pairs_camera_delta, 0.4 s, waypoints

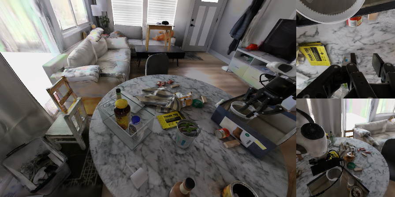R 415 59 485, -50 71 49, 21 65 -73, 33. Camera 515, 5 -78 -62

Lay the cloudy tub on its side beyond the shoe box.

position x=+113 y=-8 z=+32 rotation rx=-1.3 ry=-9.4 rz=+8.4 grip=-1
